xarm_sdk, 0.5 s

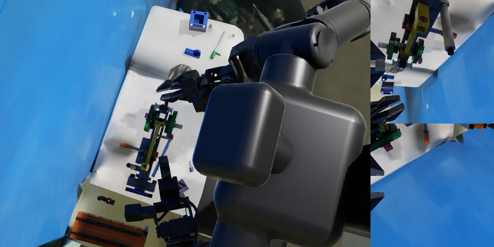R 279 -150 178, 83 37 -41, 55 -54 64, 23. L 209 50 164, 45 -74 -50, 17 -48 86, 10. Camera 124 99 1150, 6 -18 -98, -95 -32 0
right.set_servo_cartesian([278.7, -150.3, 177.8, 122.4, -40.9, 91.5])
right.set_gripper_position(180)
left.set_servo_cartesian([208.5, 50.1, 164.4, 120.1, -5.0, 28.7])
left.set_gripper_position(82)

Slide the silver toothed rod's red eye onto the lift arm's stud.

right.set_servo_cartesian([278.7, -150.3, 177.8, 122.7, -40.9, 91.3])
right.set_gripper_position(186)
left.set_servo_cartesian([196.9, 33.5, 125.9, 130.3, -21.0, 24.0])
left.set_gripper_position(0)
